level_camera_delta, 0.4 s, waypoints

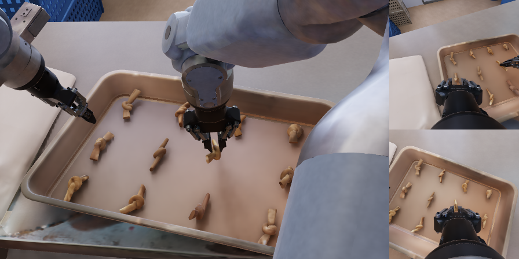R -32 656 638, 0 96 26, 100 0 1, 14. L -271 611 702, 25 90 36, 82 0 -57, 34. Camera 705, -7 69 72, 99 11 0

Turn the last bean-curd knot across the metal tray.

R505499490500538500497 L489497502501502499501
